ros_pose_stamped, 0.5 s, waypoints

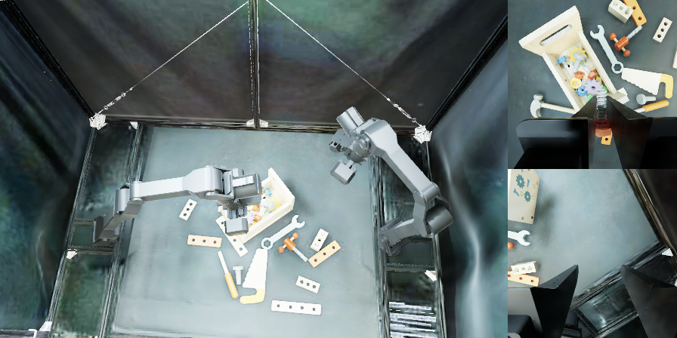R 213 -311 192, 12 8 -99, 80 -59 5, 53. L 56 9 200, 5 -28 -96, -99 -12 -2, 8. Camera -302 -70 1373, 38 4 -92, 4 -100 -3
right_pose: {position: {x: 0.2131, y: -0.3115, z: 0.1924}, orientation: {x: -0.889, y: -0.451, z: -0.073, w: 0.008}}
right_gripper: {position: 0.0526}
left_pose: {position: {x: 0.0559, y: 0.0087, z: 0.2004}, orientation: {x: 0.739, y: -0.658, z: 0.111, w: 0.088}}
left_gripper: {position: 0.0081}

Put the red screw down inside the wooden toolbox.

right_pose: {position: {x: 0.2130, y: -0.3116, z: 0.1922}, orientation: {x: -0.890, y: -0.451, z: -0.073, w: 0.007}}
right_gripper: {position: 0.0528}
left_pose: {position: {x: 0.1099, y: -0.0189, z: 0.1141}, orientation: {x: 0.746, y: -0.661, z: 0.070, w: 0.051}}
left_gripper: {position: 0.0014}
